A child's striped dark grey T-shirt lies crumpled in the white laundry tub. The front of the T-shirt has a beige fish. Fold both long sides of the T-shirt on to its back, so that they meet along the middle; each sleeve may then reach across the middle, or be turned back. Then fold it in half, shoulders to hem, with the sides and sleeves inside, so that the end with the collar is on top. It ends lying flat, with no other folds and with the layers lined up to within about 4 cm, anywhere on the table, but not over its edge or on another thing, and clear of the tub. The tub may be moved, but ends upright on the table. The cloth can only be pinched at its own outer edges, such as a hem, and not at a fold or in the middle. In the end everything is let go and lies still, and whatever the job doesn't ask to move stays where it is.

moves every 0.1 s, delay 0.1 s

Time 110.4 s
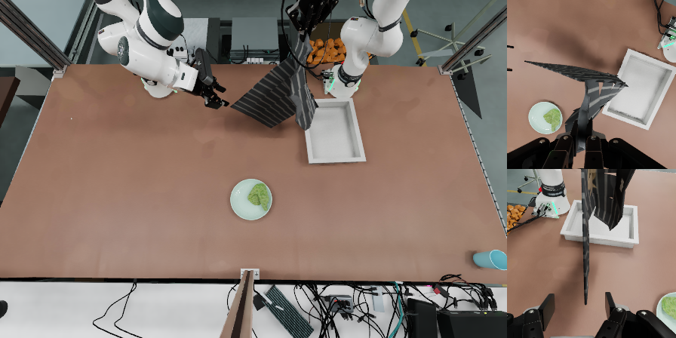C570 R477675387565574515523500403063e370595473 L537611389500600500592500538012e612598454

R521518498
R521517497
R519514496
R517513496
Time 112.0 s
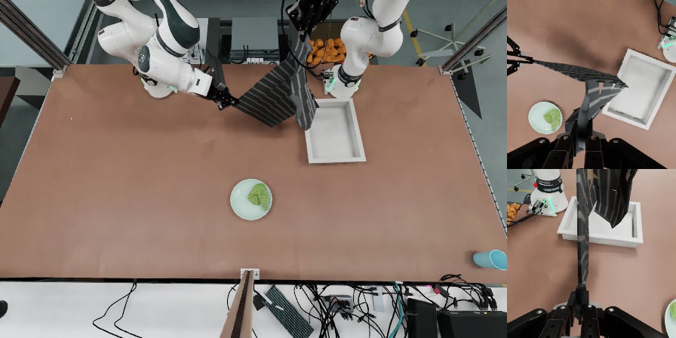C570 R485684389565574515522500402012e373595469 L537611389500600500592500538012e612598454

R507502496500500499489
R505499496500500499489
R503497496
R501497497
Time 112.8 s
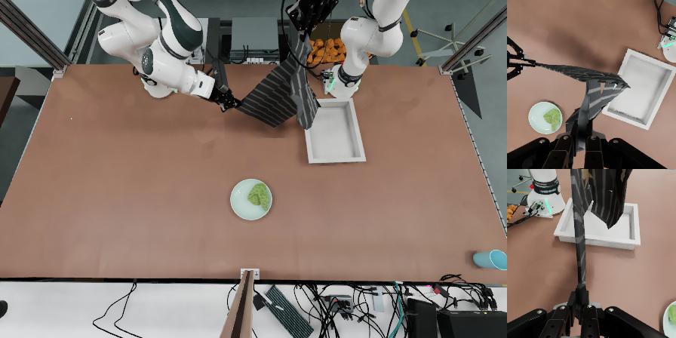C570 R487684387566574514521500402012e374595466 L537611389500600500592500538012e612598454

R499500502
R498500501
R498500501
R498500501
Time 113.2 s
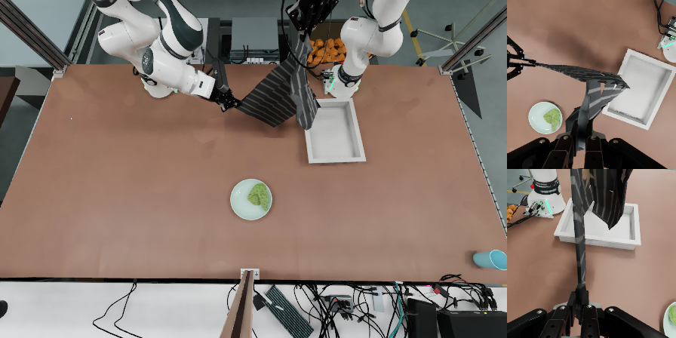C570 R487684387566574514521500402012e374595466 L537611389500600500592500538012e612598454

R498500502
R499500502
R499500502
R499500502
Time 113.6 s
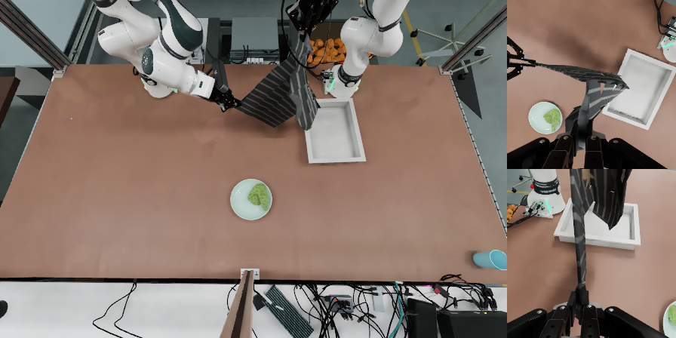C570 R487684387566574514521500402012e374595467 L537611389500600500592500538012e612598454

R499500502
R499500502
R499500502
R499500502
R489495512500501504490 L497503511500494500490
R480490523500501508490 L495506522500488499490
R471486531499502511490 L494509531500484499490
R464483537498504514490 L495512539500481498490
R460482539498505515490 L497513543499480498490
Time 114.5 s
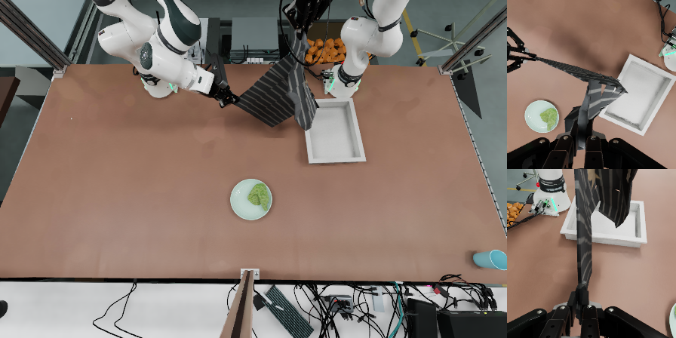C570 R484682392563576516522502402012e372595471 L534612392501600500588499547012e612597456

R459484539497505516490 L498512544499480499490
R459485537497506516490 L498513544499480500490
R459486535497506516490 L497514544499479501490
R460486532496506516490 L496515542499480501490
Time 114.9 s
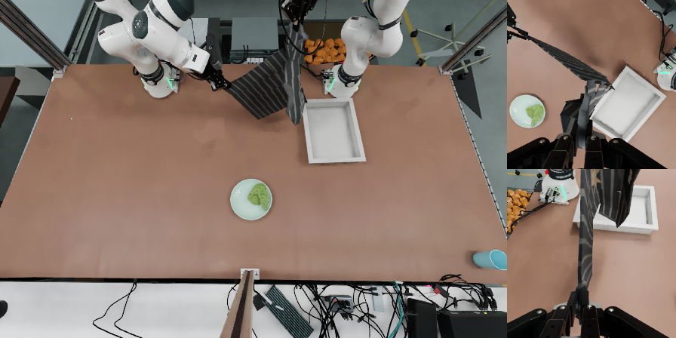C570 R476676405554583515520504402012e365596485 L533614403505600500578496563012e614596461

R461485530496506516490 L495516542499479501490
R461483529496507517490 L494516542500479501490
R463483527495507517490 L494516541500479501490
R463482526495508517490 L494516541499479501490
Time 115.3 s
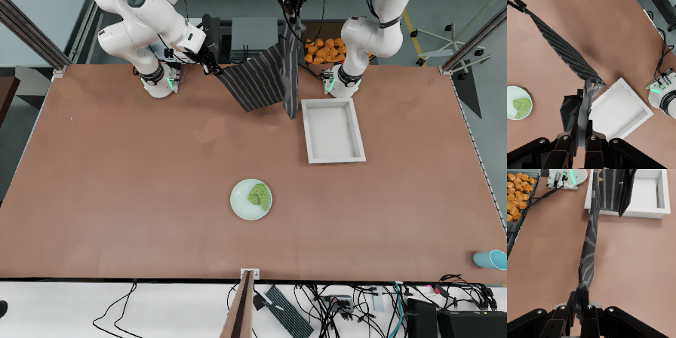C570 R467670417544589514518506402012e359600497 L532616414507600500564496577012e617596467

R464480526494508516490 L493516541499479502490
R465479524494508516490 L493516541499480502490
R467477523494508516490 L494516541499480502490
R469475523493508516490 L495517541499479501490
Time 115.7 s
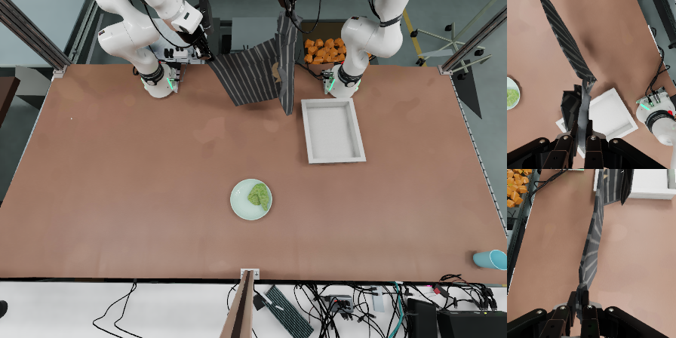C570 R459665428533594512515507401012e355604507 L529619424508600500548496587012e618595472

R471474523493508516490 L494517542499478501490
R473473523493508516490 L494517542499478501490
R475472523493508517490 L493518542499478501490
R477472521493508516490 L494517540499479501490
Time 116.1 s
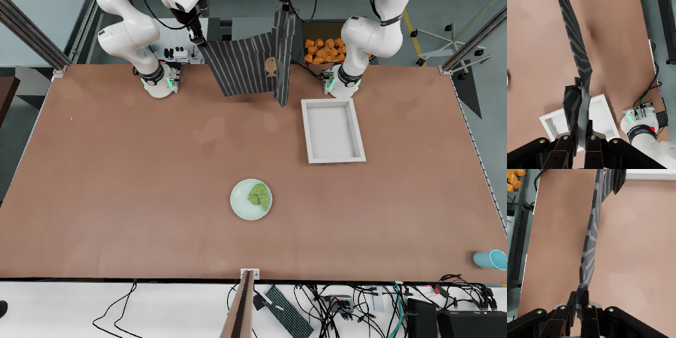C570 R452658439522597509512507401012e352609514 L528622435510599500530497595012e619596476

R483478512493508513490 L496515531499484502490
R485481508493508511490 L496514526499486502490
R486484504493507510490 L497513523499487502490
R486485503494507510490 L497513522500487502490
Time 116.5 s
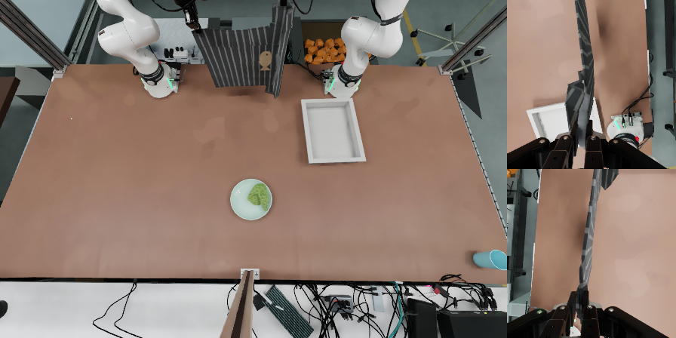C570 R449652447513599507509506401012e351610516 L526624444511599499516499599012e620596479

R487486502494507509490 L497512520500489502490
R489487500494507508490 L497512518500490502490
R490488498493507508490 L497511516500491502490
R490490497493506507490 L498510515500492502490
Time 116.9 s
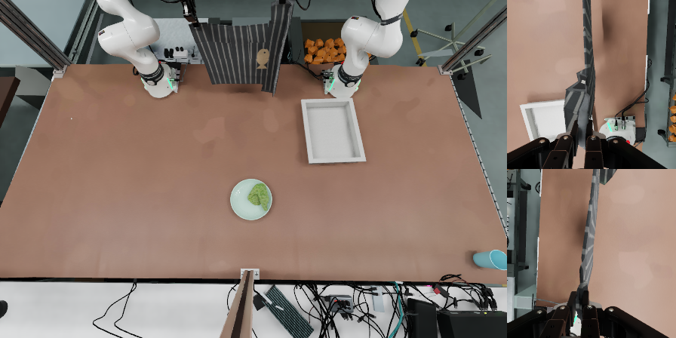C570 R447649451508599506507506400012e351611517 L526625448512599499508500600012e620596480

R491490496493506507490 L498510514501492502490
R491490496494506507490 L498510514501493502490
R491490496494507506490 L498510513501493502490
R492492493494506506490 L499510511501494502490
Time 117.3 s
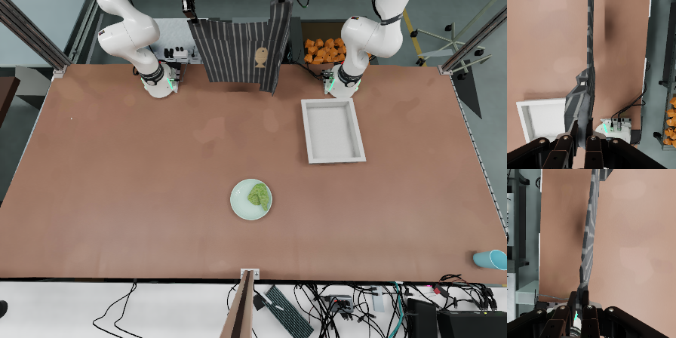C570 R445647454505600506507505400012e352611517 L525626450513599499504500600012e620596480

R493494491494506505490 L499509509501495503490
R494495489494506505490 L500509508501496503490
R494496489494506504490 L500508507500496503490
R494496489494506504490 L500508506500496502490
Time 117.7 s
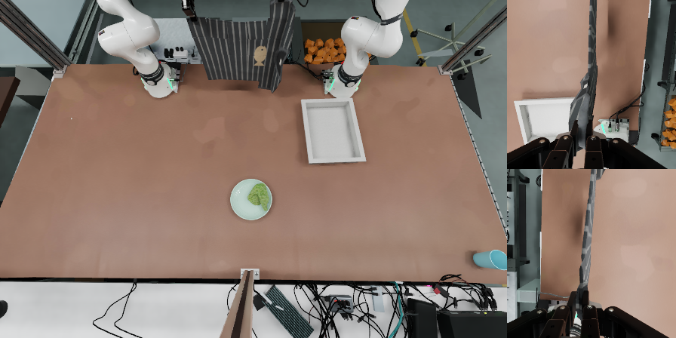C570 R445647454504600505506505400012e352611517 L524626451512599500502500600012e621596481

R494496489494506504490 L502507504500496502490
R496496491495505503490 L503506502
R498497494497503502490 L502504500
R499498495 L501502500
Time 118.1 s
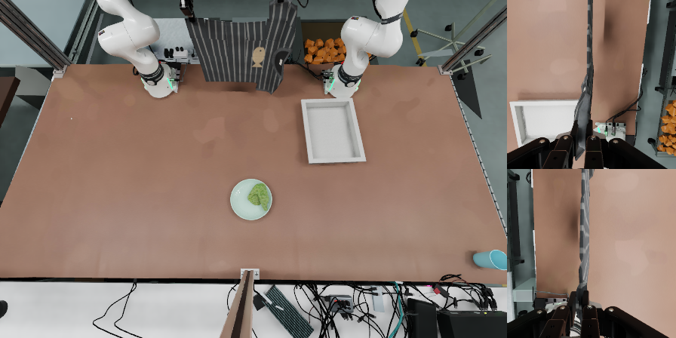C570 R444646453501600501502501400012e352611517 L525628453510599500499500600012e622596484

R499499497
R500500498
L498499500
L498499500
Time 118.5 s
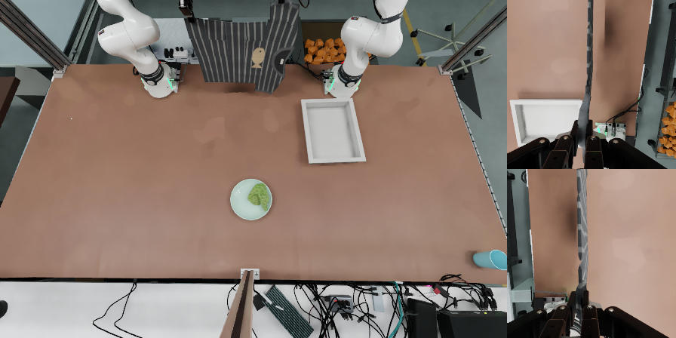C570 R443645451500600500500500400012e353611518 L525628453510599500498501600012e623597485

L498499500
L498499500
L498499500
L498499499
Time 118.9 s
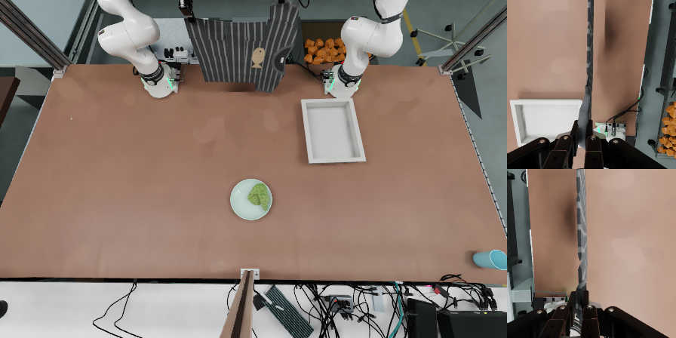C570 R443645451500600500500500400012e353611518 L525628453510599500498501600012e623597485

L498499499
L498499499
L498499499
L498499499
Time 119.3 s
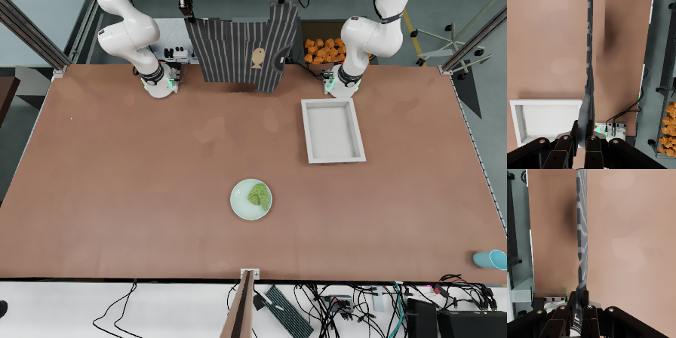C570 R443645451500600500500500400012e353611518 L525628453510599500498500600012e623597485

hold
hold
hold
hold
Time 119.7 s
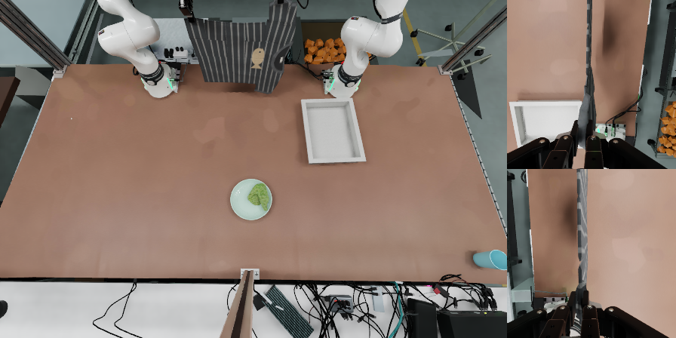C570 R443645451500600500501500400012e353611518 L524628453510600501498500600012e622597484

L502500501
L502500501
L502500501
L503500500
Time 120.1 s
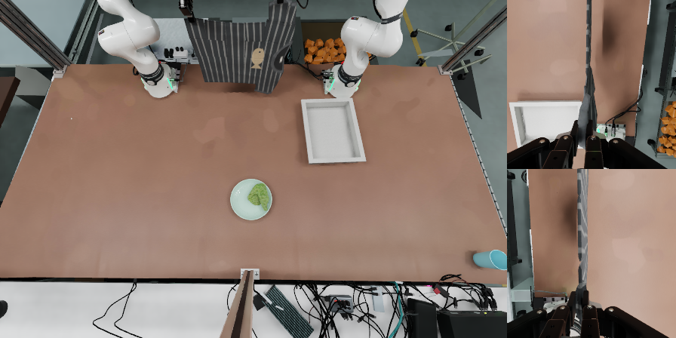C570 R443645451500600500501500400012e353611518 L524628453510600501499499600012e622597484

L503500500
L503500500
L503500500
L503500500
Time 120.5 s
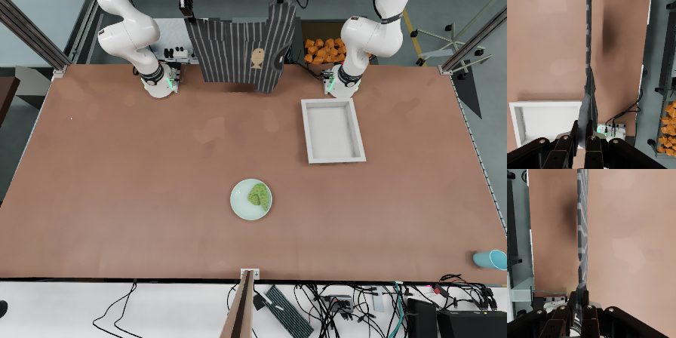C570 R443646451500600500501500400012e353611518 L524628453510599501499499600012e622597484

L502500500
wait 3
R500511490 L502510490
R501522480 L502521480
R501532471 L502531471
R501539463 L500538463
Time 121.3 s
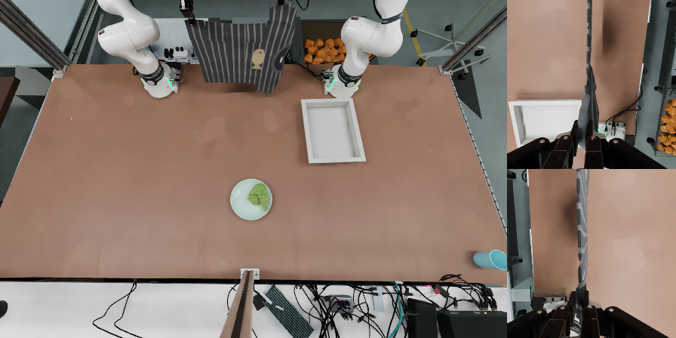C570 R444648450500600501502501400012e353610517 L525630451511599502499499600012e622596484

R500541458 L500540459
R498538457 L501538458
R497535454 L501536457497501501490
R497533453 L500534456497501501490
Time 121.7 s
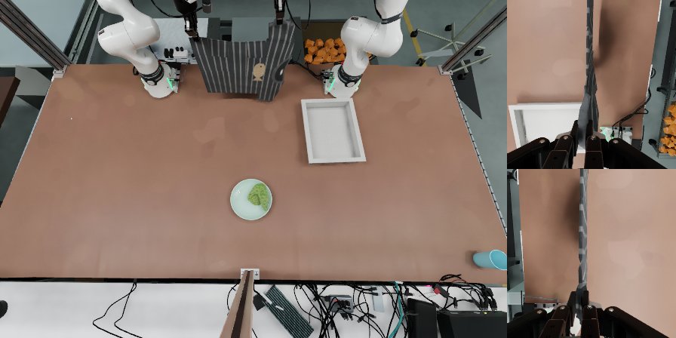C570 R446659441500600503502503400012e355608514 L524641441511599503498497600012e622596483

R497531452497501500490 L499532456497501501490
R497531452 L498532455
R497531452 L496533455
R497531453 L495533455
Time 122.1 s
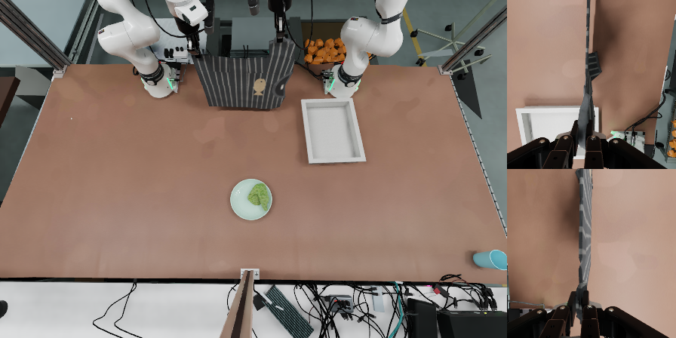C570 R446667429501600502501502400012e359605509 L525649430510599502498499600012e622596482

R498532454 L494535456
R498533455 L494536456
R498533457 L494536457
R497534459497500502490 L494537458
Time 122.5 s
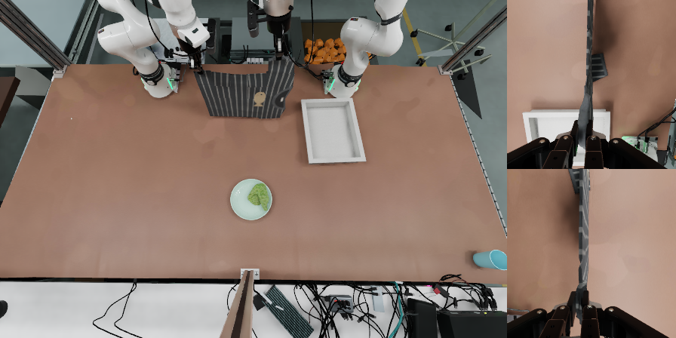C570 R447676418502600503501502400012e363601502 L525658418510599501498499600012e620596477

R497534460497500502490 L494538459
R497534461497500502490 L495538460
R498534460497500501490 L495539460
R498535460 L495539460
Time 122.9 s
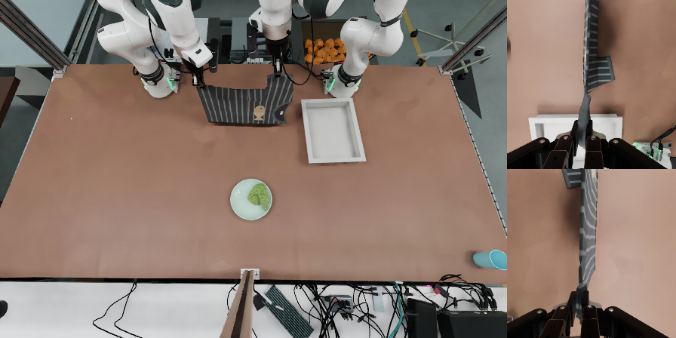C570 R448686408501600503501503400012e368598494 L524668407510599501498499600012e617596471

R497534461 L494538460
R497535461 L494538460
R497535461 L493539460
R498534461 L493539460
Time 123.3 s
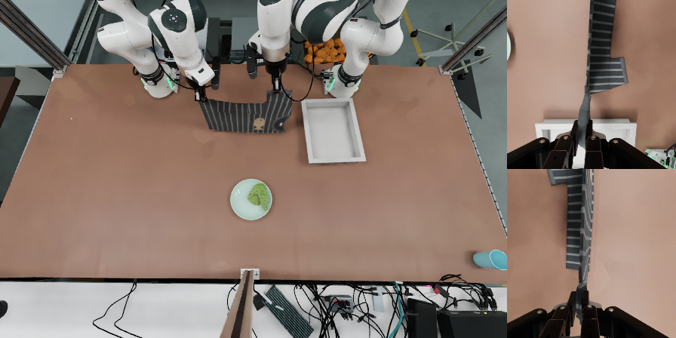C570 R449696398501600502501502400012e372596484 L524678397510599501498499600012e614596463

R498534461 L493539460
R499533461 L493539460
R501531461 L493538461
R502530460 L492538460
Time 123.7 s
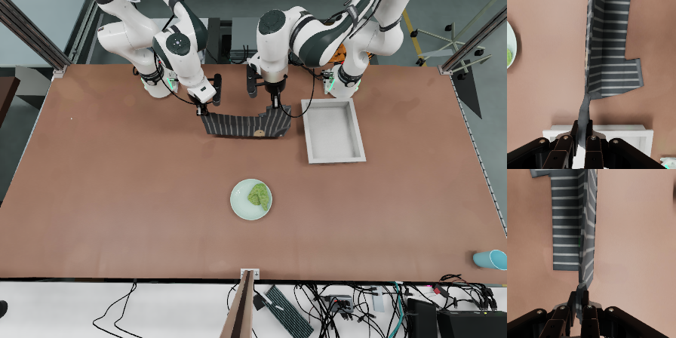C570 R448707389501600502501502400012e376596473 L524688386511599501498499600012e611598455

R504530459 L491537460
R504529460 L490536460
R504529460 L490536459
R504529460 L490536458
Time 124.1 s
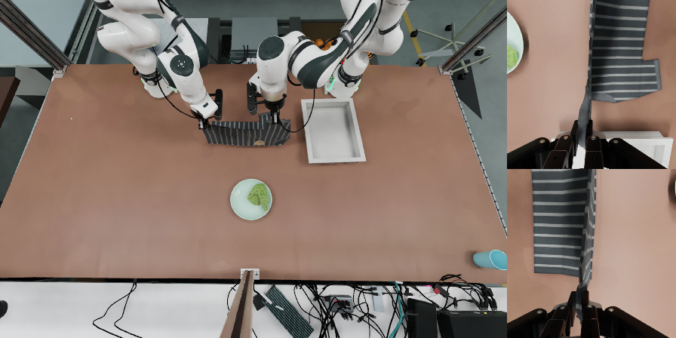C570 R449717379500600502503502400012e378597459 L524698376511599501498499600012e609601446

R504527461 L490536458
R504526460 L490536458
R503525460 L489537457
R502524460 L489536458
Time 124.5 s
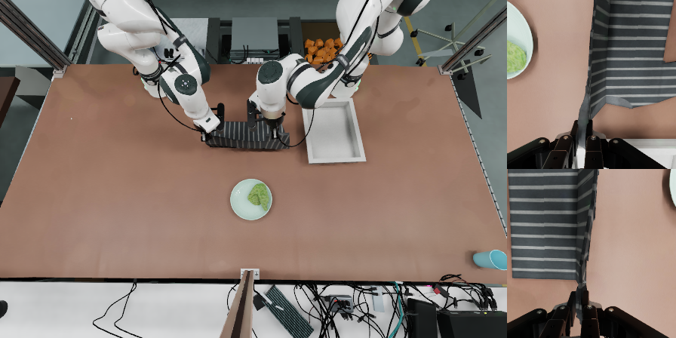C570 R449726370500600502503502400012e380600446 L524707365511599501498499600012e606605436

R502524460 L489537457
R502524460 L489537457
R503524461 L490537458
R504524461 L489537458
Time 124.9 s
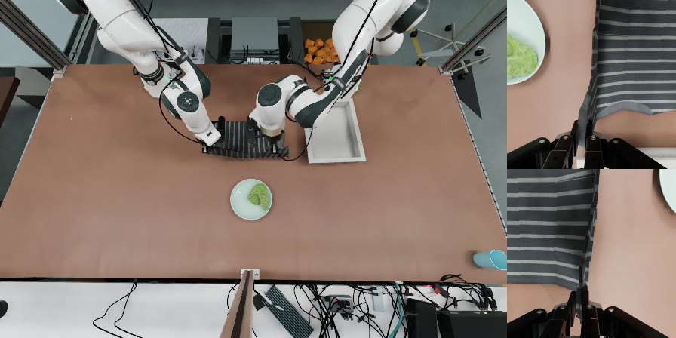C570 R449735361500600502503502400012e382605435 L524717353511599501498499600012e603611427

R504524461498502500490 L489537457
R505523461498502500490 L489537458
R505523461497502499490 L488536459
R506522462497502499490 L488536460
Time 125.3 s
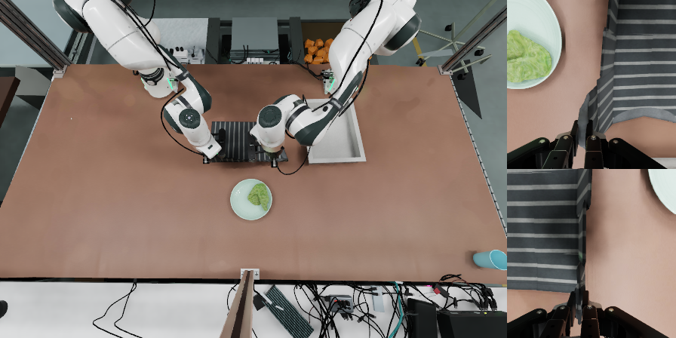C570 R449743352500600503503503400012e383611425 L524726342511599502498499600012e600619418

R506517469497502499490 L487530469
R503517479 L487523478
R501514495 L487510496
R499511506 L488498510
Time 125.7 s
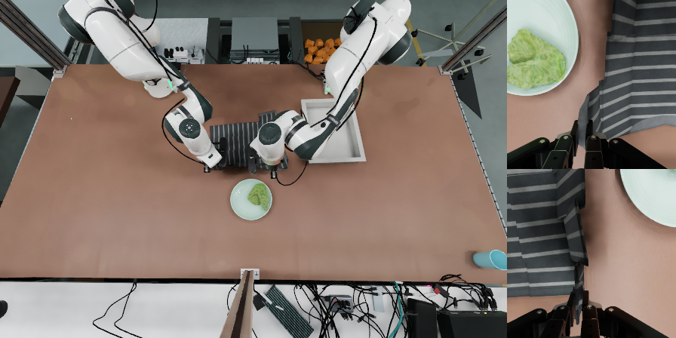C570 R451745343502600500502500400012e384615420 L524733335510599502498498600012e598625412

R497506517 L490488525
R496501524 L492481537
R494496530499502502490 L496477545
R491494535496502502490 L499480553501499500490
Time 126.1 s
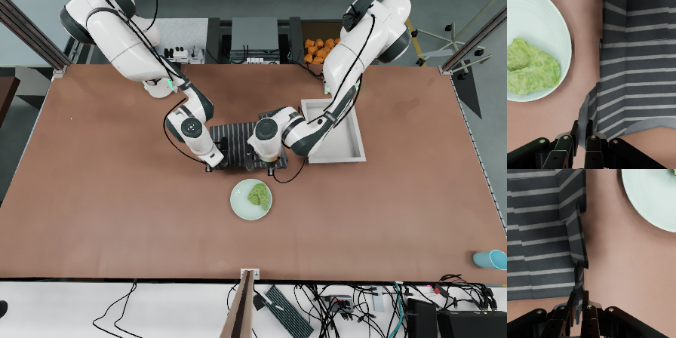C570 R453745344501600501503501400012e385615420 L521731339510599502500498600012e598624414

R490491537493502501490 L500484557503498500490
R490489535491502501490 L500490557504497501490
R489488534489502501490 L501496559506497501490
R489487533487502501490 L501500560507496501490
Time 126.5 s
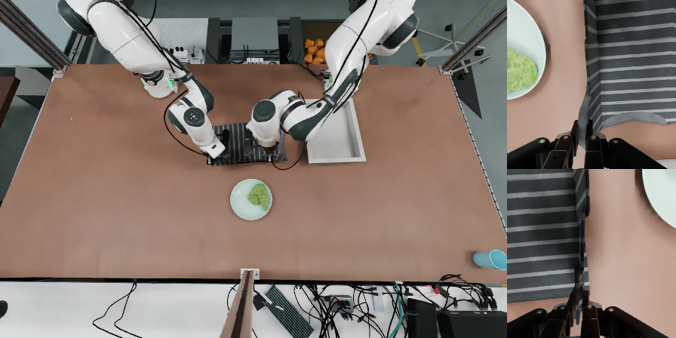C570 R453745353501600498502498400012e385611425 L520725352511599503502496600012e600617421

R489487531486502500490 L501501559508496501490
R489487530483501500490 L502506559508496501490
R488488528481501500490 L502510558509497501490
R488488526481502499490 L502512554508497501490
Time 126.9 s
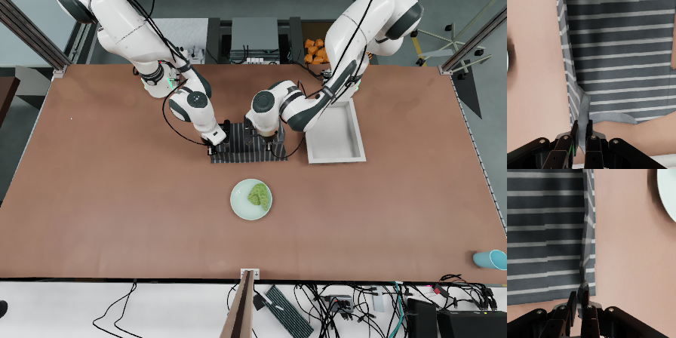C570 R453745361500599486503486401012e385607432 L520726367511599511502489599012e601613425

R489489524482502499490 L502517547508497501490
R490489521483502498490 L501520541508497501490
R492489516487502498533 L499521532507496501490
R493489513490502497533 L498521525506496502490
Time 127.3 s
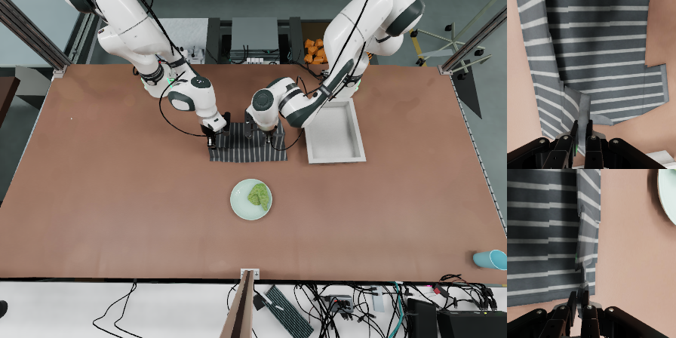C570 R452745367499595470503470405012e386604439 L521730379513597519501481598012e601611427

R494483509495501497533 L495521517507496503490
R493478508499501498522 L493523512508497503490
R492468508504501498510 L492525505510497503490
R491460510508501498500 L491527499512498503490
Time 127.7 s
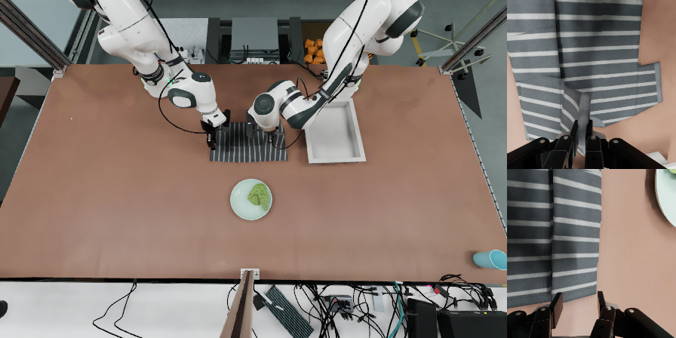C570 R452744369499594467502467406045e386603441 L523735382513596524500476597012e601613425

R488451512513500499500 L489525489516498504490
R485446513516500500500 L489523482519498503490
R485450511515499501500 L489519478519498503490
R488457507513500500500 L488516477518499503490
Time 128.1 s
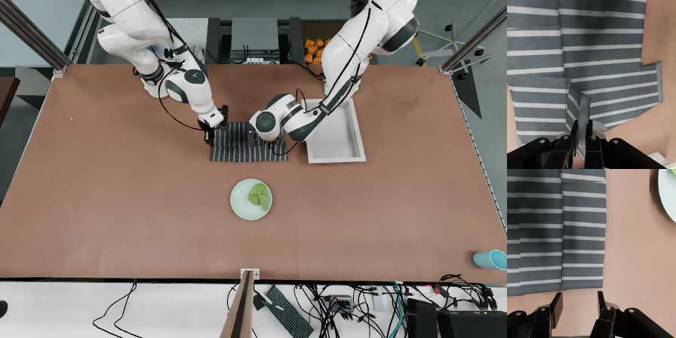C570 R451735371500598482501482402045e383600448 L524741379513593535499465594012e600619418

R493471504508500500500 L486512486513499503528
R495484503505500499500 L486507495509499503528
R497491502 L486504502505499502528
R497494503 L489500507504499502516
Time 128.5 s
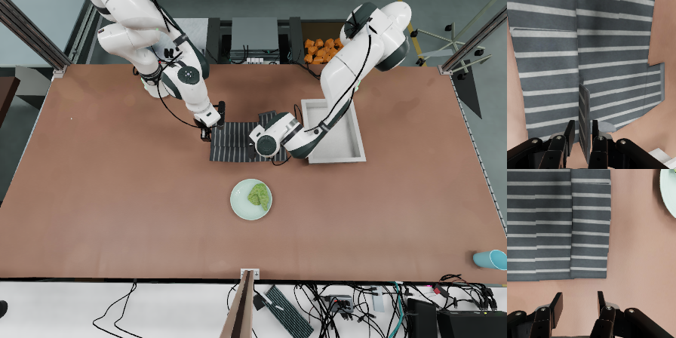C570 R449727372499600491502491400045e381598452 L523744372511589544499455590030e598628409

R497494502 L490499508503500502500
R497493502 L490499508503500502500
R497493501 L492500507
R497493500 L494501505
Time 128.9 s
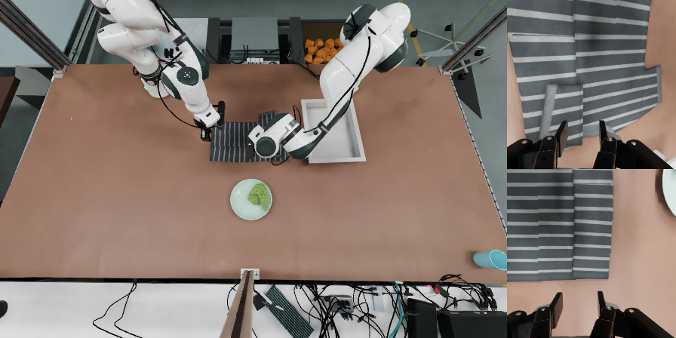C570 R449727373500600492502492400045e380598452 L521744373510588546499454589040e598629409

R497494501 L497502502
R498495501 L499503500
R499498502 L500502499
hold
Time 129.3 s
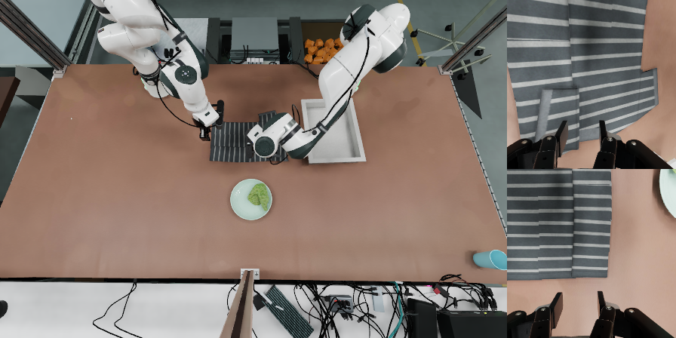C570 R449725372501600492501492400045e380598453 L520744375510588547499453588040e597630409

R500502511500500500496 L500488495
R501503520 L499475491
R501504526 L498469496498500500500
R501504528 L498469502495500501500
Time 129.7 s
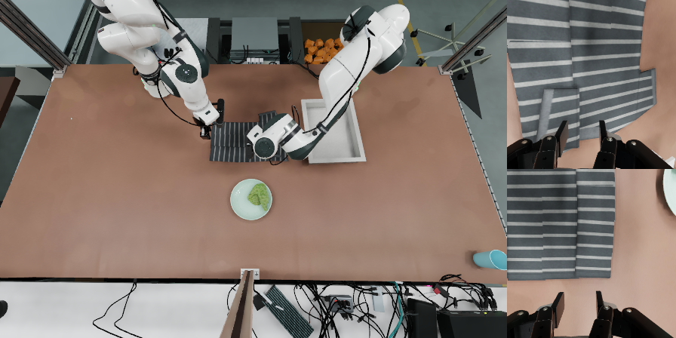C570 R449726375500600493502493400041e380598455 L520742373510587548499452588040e597630409

R500505529 L500475521492499501500
R499507529 L504480537489499501500
R500508524498502499500 L508486540488498500500
R500509521497503499500 L513491546487497499500
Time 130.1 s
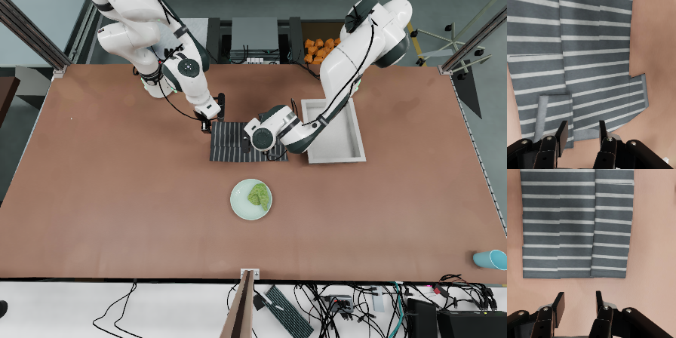C570 R448727383499600494504494400040e379597459 L516735377507590544502456590040e598625413

R501509520497503499500 L516494548486496499500
R501510520497503498500 L516496547485496500500
R502510522498503498500 L516498549484496500500
R501511523498503498500 L517499550484496500500
